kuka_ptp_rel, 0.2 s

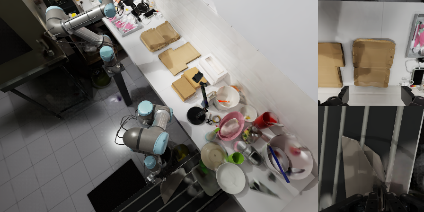R joints -46 -50 140 -199 -66 -142, -159 -790 47, 6 -50 -87, -16 85 -50, 9. L joints 73 -126 113 -102 -83 -16, 368 366 550, 44 0 -90, -1 100 -1, 88. Camera -171 -739 1518, 21 31 -93, 83 -56 0

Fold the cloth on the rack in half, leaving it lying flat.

R: PTP_REL {A1 0.04, A2 -0.11, A3 -0.06, A4 0.14, A5 -0.03, A6 0.02}
R: GRIP(0.0)
